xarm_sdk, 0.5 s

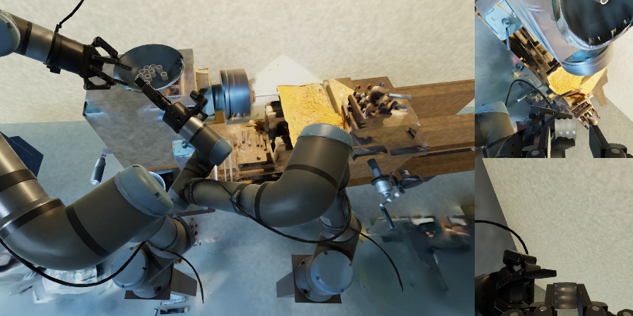R 456 256 1381, 56 74 36, 51 3 -86, 23. L 458 293 1409, 24 -67 -70, 84 -21 50, 39. Camera -93 -41 1917, 49 3 -87, 2 -100 -2
right.set_servo_cartesian([456.3, 255.7, 1380.5, -67.4, -21.2, -45.8])
right.set_gripper_position(225)
left.set_servo_cartesian([457.6, 293.4, 1409.1, 144.9, 30.6, 56.0])
left.set_gripper_position(382)

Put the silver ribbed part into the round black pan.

right.set_servo_cartesian([452.4, 266.4, 1393.9, -67.0, -21.2, -46.2])
right.set_gripper_position(0)
left.set_servo_cartesian([457.9, 293.5, 1409.4, 144.9, 30.6, 56.0])
left.set_gripper_position(391)
